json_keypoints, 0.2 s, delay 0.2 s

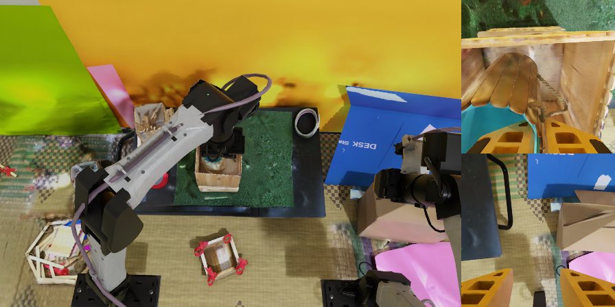R 227 -328 396, 41 -3 -91, -9 -100 -1, 35. L 311 51 367, 12 -6 -99, -1 -100 6, 5. Camera -30 36 1069, 43 0 -90, 2 -100 1
{"right": {"points": [177.8, -324.4, 505.2, 229.7, -300.4, 396.2, 224.5, -355.1, 395.6]}, "left": {"points": [296.1, 58.0, 485.5, 310.4, 38.1, 367.4, 310.6, 63.0, 365.8]}}

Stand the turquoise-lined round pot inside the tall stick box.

{"right": {"points": [178.0, -324.3, 505.2, 229.9, -300.2, 396.2, 224.7, -354.8, 395.5]}, "left": {"points": [290.2, 63.1, 477.3, 303.7, 43.7, 359.2, 303.9, 63.7, 357.6]}}
